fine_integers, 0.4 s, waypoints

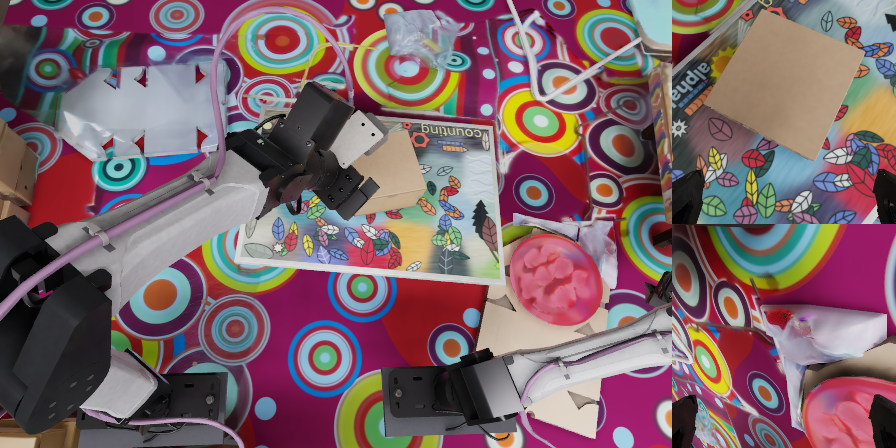R 222 -712 156, 58 -19 -79, -75 27 -61, 89. L 324 -67 351, 39 -49 -78, -79 -62 0, 89. Camera 1 1 944, 37 -7 -93, -3 -100 7
22168,-71172,15600,-15316,21733,-7179,8924,32406,-6697,35130,24438,-11870,8650,8898

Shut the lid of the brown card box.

done
